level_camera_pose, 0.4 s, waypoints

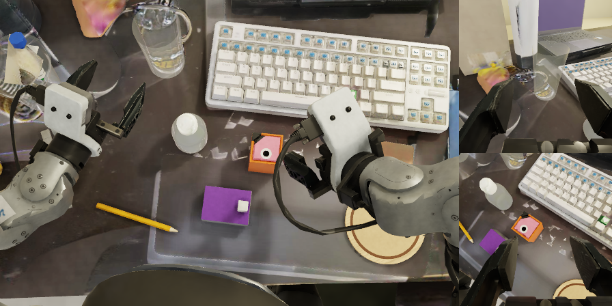R 98 600 150, -39 78 49, 86 12 50, 59. L -149 615 244, 42 16 89, 91 -3 -42, 69. Camera 729, 0 97 23, 100 0 0
R524650288461578549586512550059 L463654311542516589591497458069

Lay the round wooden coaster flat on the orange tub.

R537657284475585547594509534060 L467658311545515588589499454070
